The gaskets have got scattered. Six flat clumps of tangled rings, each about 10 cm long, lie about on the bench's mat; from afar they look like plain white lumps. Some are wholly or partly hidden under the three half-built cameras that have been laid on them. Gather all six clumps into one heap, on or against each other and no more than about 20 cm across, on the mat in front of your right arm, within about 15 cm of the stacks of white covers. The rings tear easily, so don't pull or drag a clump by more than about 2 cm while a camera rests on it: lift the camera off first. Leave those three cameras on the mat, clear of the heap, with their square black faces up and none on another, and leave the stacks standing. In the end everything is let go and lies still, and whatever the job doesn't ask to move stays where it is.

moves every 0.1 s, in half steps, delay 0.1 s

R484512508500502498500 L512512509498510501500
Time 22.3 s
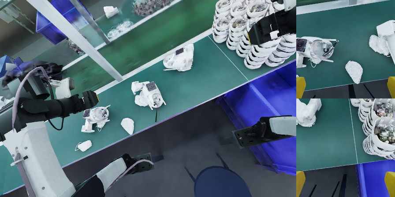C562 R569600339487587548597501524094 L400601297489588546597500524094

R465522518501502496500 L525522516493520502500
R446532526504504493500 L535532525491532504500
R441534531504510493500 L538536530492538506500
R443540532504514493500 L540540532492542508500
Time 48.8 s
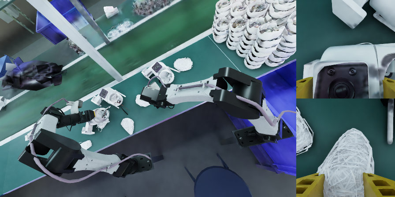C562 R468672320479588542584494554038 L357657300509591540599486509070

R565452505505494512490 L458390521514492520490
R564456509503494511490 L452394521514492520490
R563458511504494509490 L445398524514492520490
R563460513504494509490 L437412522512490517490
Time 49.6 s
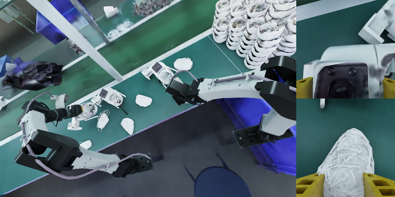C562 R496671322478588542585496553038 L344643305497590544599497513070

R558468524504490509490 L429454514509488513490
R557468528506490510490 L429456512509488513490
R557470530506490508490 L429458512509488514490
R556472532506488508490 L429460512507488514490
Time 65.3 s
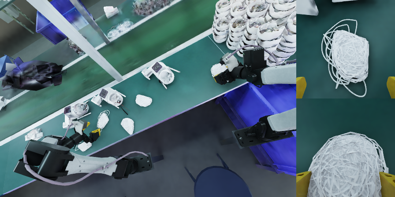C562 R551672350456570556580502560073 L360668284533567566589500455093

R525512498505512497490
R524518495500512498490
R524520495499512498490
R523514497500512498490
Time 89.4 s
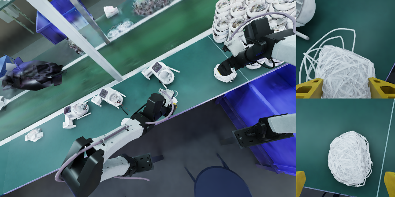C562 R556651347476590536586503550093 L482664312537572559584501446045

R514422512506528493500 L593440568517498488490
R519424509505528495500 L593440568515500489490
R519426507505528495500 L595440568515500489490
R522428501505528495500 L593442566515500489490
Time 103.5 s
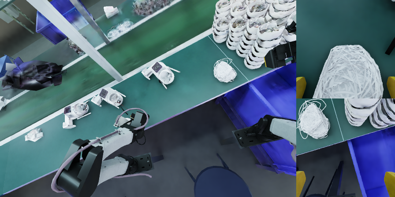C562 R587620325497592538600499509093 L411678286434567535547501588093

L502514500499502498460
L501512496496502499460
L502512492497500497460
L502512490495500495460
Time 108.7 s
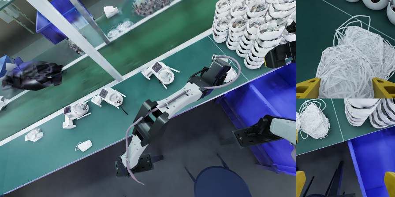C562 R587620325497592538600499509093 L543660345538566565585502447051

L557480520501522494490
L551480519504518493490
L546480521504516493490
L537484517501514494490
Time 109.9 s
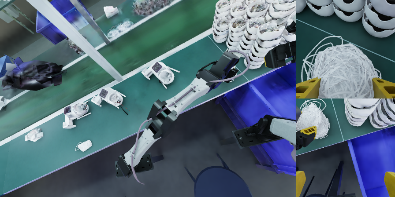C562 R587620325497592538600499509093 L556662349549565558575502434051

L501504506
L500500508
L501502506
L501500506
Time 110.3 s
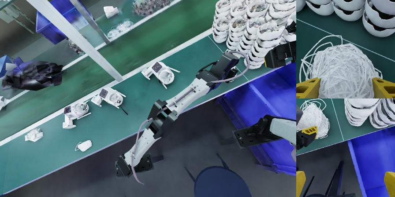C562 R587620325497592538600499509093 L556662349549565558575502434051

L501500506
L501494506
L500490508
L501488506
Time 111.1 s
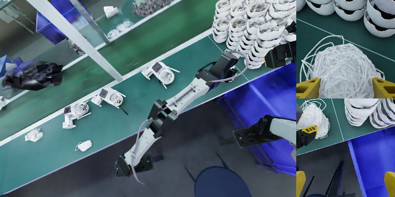C562 R587620325497592538600499509093 L556663350550564558575501434051

hold
hold
L500498498500500500540
L500498498500500500540
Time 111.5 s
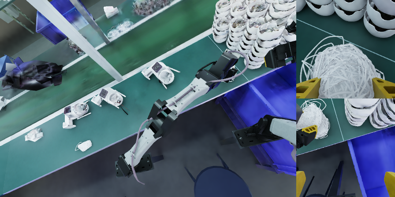C562 R587620325497592538600499509093 L556663350550564558575501434055

L500498498498500500534
L500498500500500500506
L499476498
L497458497498500501500
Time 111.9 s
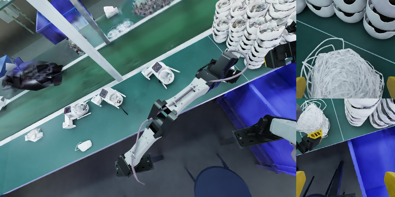C562 R587620325497592538600499509093 L556662350550564558575501434093

L472452487490492500500
L451452480483486494500
L424470467474480496500
L415456467475476492500
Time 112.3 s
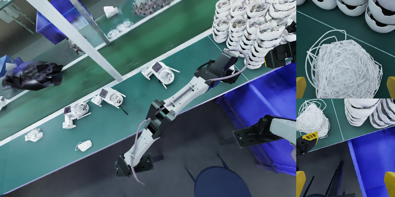C562 R587620325497592538600499509093 L552662347546570554578498437093

L413448467478472490500
L416452465478472489500
L415464461478472490500
L413474460477472492500
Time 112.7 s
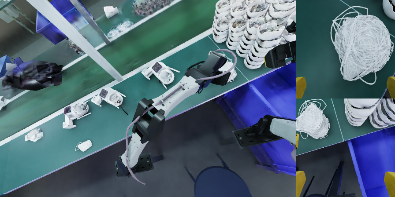C562 R587620325497592538600499509093 L538659342540576550585489449093

L411478458477470494500
L409480458477470494500
L410480456476468496500
L410482456476468496500
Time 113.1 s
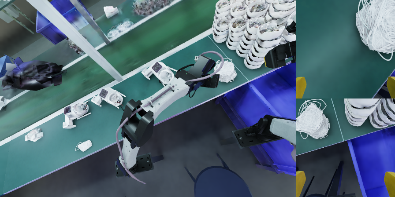C562 R587620325497592538600499509093 L525659337534582546592482464093

L410484456478468497500
L408486455480468497500
L408488453480468499500
L408488453480466499500
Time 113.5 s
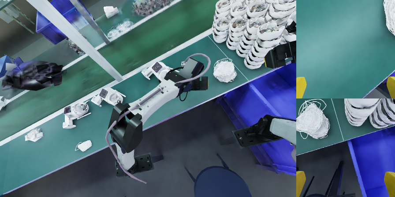C562 R587620325497592538600499509093 L511659331526588540596479482093

L408488453482466500500
L408490453482466500500
L406492453483466502500
L406494453483466502500
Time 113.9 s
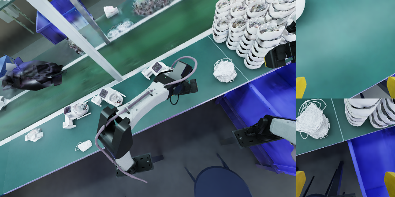C562 R587620325497592538600499509093 L498659325519592534598479501093

L407494451483466504500
L407496451485464504500
L407496451485464504500
L407498449486464507500
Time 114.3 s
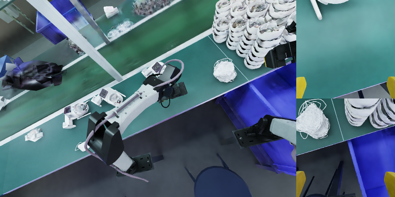C562 R587620325497592538600499509093 L484660320512596527596482520093

L405498450486464507500
L405500450487464509500
L403500450489464510500
L403500450489464512500
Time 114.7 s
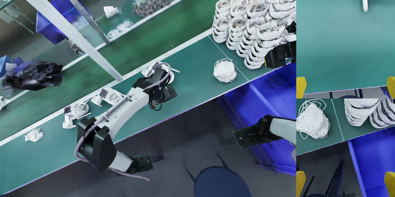C562 R587620325497592538600499509093 L471660314505598520591487539093

L401500449490464514500
L401502451492464515500
L399504449492464517500
L400504447491464519500
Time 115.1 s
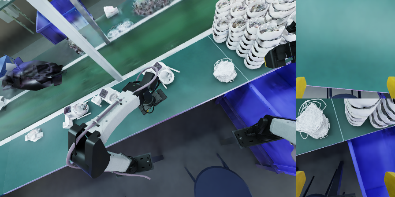C562 R587620325497592538600499509093 L458661308498599515583493556093

L400504447491466519500
L400504447493466519500
L400504447493466521500
L400504445493466521500
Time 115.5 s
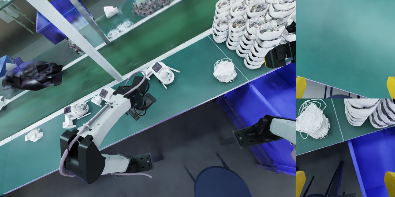C562 R587620325497592538600499509093 L444662303490599508571501571093

L401504443492466523500
L401504443494466523500
L403504444494468523500
L401504441494468525500
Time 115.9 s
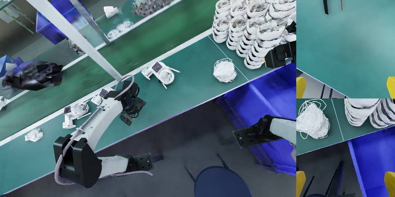C562 R587620325497592538600499509093 L430662297482598502556508583093

L402504439494468525500
L402504437493468527500
L404502438493470527500
L406502438493470527500
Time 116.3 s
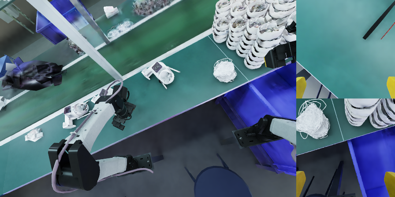C562 R587620325497592538600499509093 L416664291474597496538514591093

L405502440495470528500
L406502438495470530500
L407502441497472530500
L408502439497472530500
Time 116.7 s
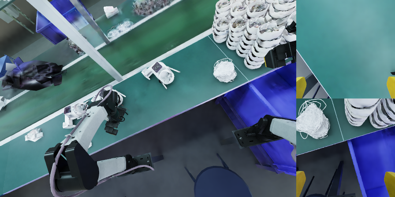C562 R587620325497592538600499509093 L402665285466594489519518596093

L408500437495472530500
L410500437495474530500
L412500438494476532500
L415502434491476529500
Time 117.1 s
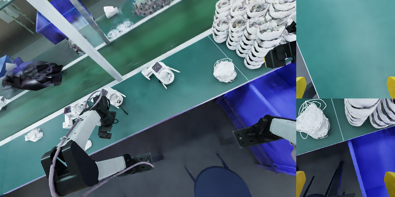C562 R587620325497592538600499509093 L387666280458590485499515599093

L417500433489478528500
L418502431489478528500
L422508430487480528500
L425510426484478525500
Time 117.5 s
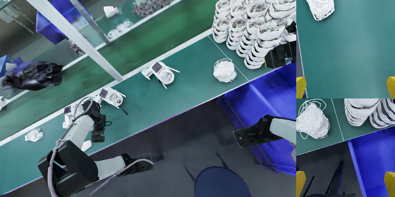C562 R587620325497592538600499509093 L372665275449584482480508598093

L430512425484478523500
L435510429484480523500
L459510439482488514500
L470510443481490512500
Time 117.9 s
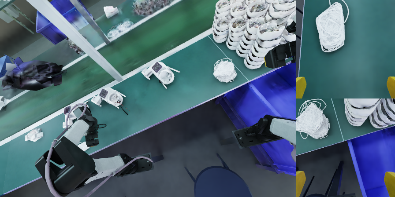C562 R587620325497592538600499509093 L358666269441577477465502594093

L475510449485492511500
L475510449485490511500
L483510451484492506500
L496510458483496504500
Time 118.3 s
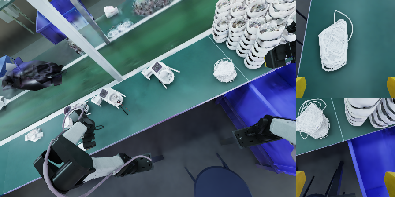C562 R587620325497592538600499509093 L352666266437573474460498591093

L499510463483496502500
L499510463485496503500
L497510462485496504500
L496506464486496505500
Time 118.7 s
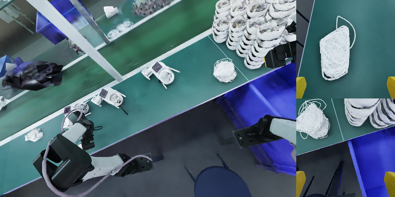C562 R587620325497592538600499509093 L349667264436572472457497590093

L499510461485496503500
L501512461485494503500
L507512465484496500500
L512512466484498498500
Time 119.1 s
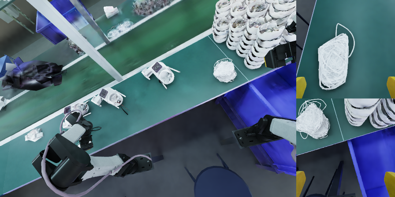C562 R587620325497592538600499509093 L346667263434570471455495589093

L512508468484498498500
L513508470486500499500
L513508472486500499500
L515508471484500498500
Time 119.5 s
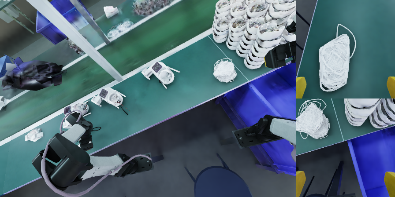C562 R587620325497592538600499509093 L346667262435570470455495589093

L512504476488498499500
L506500485492500500500
L504498493
L503498495
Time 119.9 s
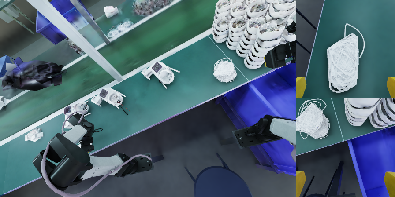C562 R587620325497592538600499509093 L347668259435568467455501589093

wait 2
L500496502
L500496502
L500496502
hold
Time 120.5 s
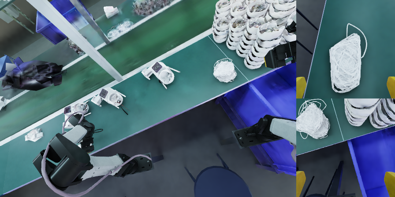C562 R587620325497592538600499509093 L347668259435568466455502589093

hold
hold
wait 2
L487516493
L479528485
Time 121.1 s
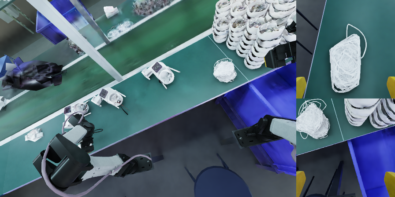C562 R587620325497592538600499509093 L347668259435568466455501589093

L483530486
L491542487496502491500
L490544491496504491500
L489542493498504491500
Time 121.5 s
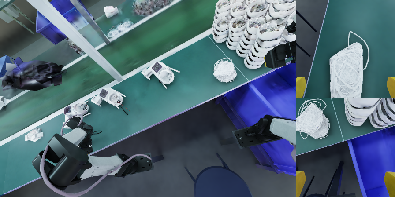C562 R587620325497592538600499509093 L343669256433566465453499588093

L491540494498504491500
L493536496498506491500
L494536499498504493500
L496534499498504493500
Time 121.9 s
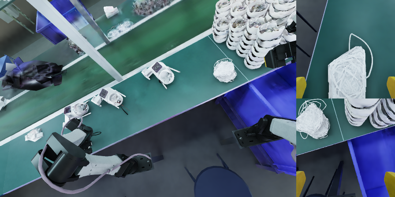C562 R587620325497592538600499509093 L341672255433566465453499588093

L498534500500504492500
L499534498499504494500
L500536500499504494500
L504534501498504491500
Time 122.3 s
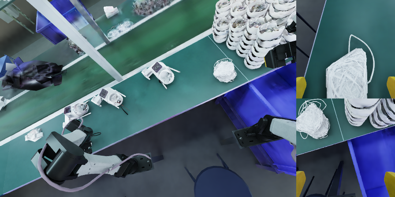C562 R587620325497592538600499509093 L339674254433566465453499588093

L506528501498504491500
L503522503499504494500
L503522503499504494500
L503522503499502494500
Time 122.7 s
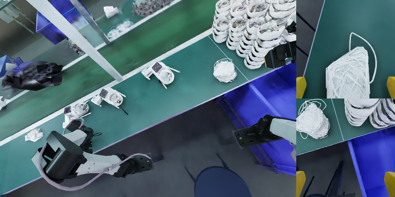C562 R587620325497592538600499509093 L339675254434566465454500589093

L503522503501502494500
L503516503
L501508502
L501504502
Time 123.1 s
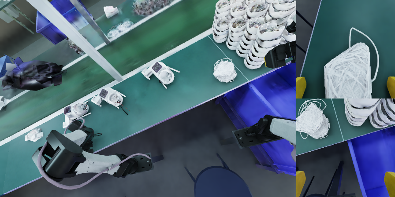C562 R587620325497592538600499509093 L340677254435568466454501589093

hold
hold
hold
hold
L500510500500500500460
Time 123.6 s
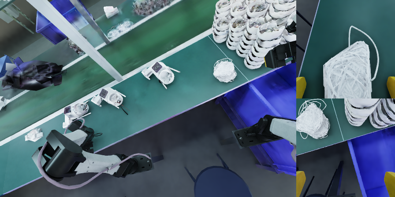C562 R587620325497592538600499509093 L340678254435568466455501589093

L500518500500500500460
L502518499498500500460
L507518498499500496460
L510516500499502494460
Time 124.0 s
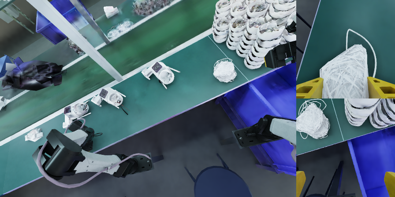C562 R587620325497592538600499509093 L339678254433566465454500589042

L510514502501502494460
L510510502502502492461
L510506502502502492462
L510484502501504494462
L509460504503504495490
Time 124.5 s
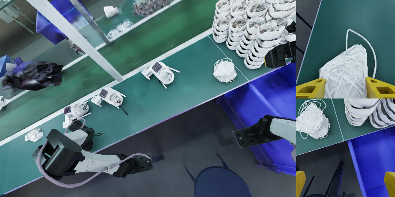C562 R587620325497592538600499509093 L339678254434566465454501589039

L525444516503514497490
L531430532507522504490
L548434540506528508490
L565452547503532505490
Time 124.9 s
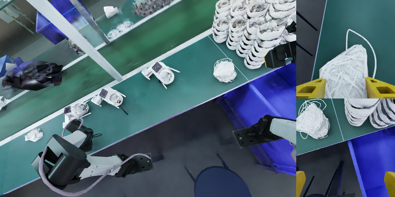C562 R587620325497592538600499509093 L344672254434568469459502591038

L574466545501532502490
L576472543501532502490
L574474543503530503490
L574476543503530505490
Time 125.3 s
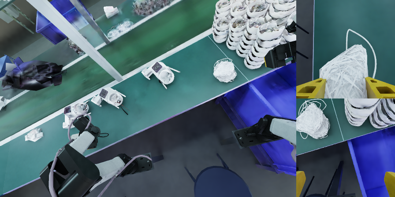C562 R587620325497592538600499509093 L357667261430569481476503597038

L574478543503528505490
L575478541505524505490
L571478538506522508490
L570478535508520508490
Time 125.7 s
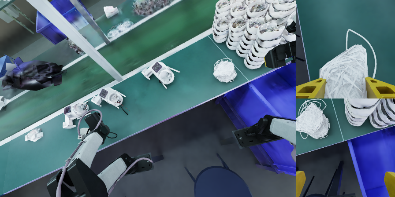C562 R587620325497592538600499509093 L371666268429570495497504600038

L570478533508520508490
L570478533508518508490
L570476533510518509490
L568476535512518509490
